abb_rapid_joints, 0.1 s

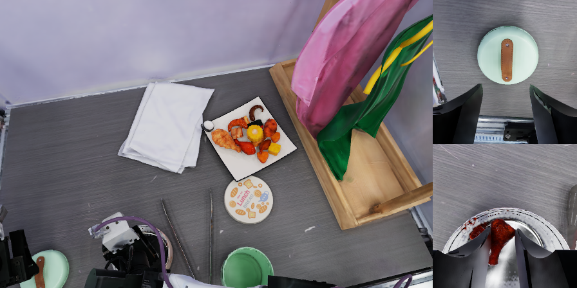R joints 71 132 98 -19 40 38, 264 179 42, 76 24 -61, 32 -95 3, 30. L joints 25 83 61 -52 7 22, 250 418 102, 29 1 -96, 5 -100 0, 57. Camera 147 2 769, 42 -10 -90, -22 -98 0
T_ROB_R: MoveAbsJ [70.8,132.0,98.4,-18.8,39.6,37.7], vmax, fine, tool0;
T_ROB_R: g_MoveTo 29.9;
T_ROB_L: MoveAbsJ [25.3,83.4,61.1,-52.1,6.6,21.6], vmax, fine, tool0;
T_ROB_L: g_MoveTo 57.1;

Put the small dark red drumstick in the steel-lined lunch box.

T_ROB_R: MoveAbsJ [70.6,131.9,98.5,-17.7,39.5,37.5], vmax, fine, tool0;
T_ROB_R: g_MoveTo 45.0;
T_ROB_L: g_MoveTo 57.6;
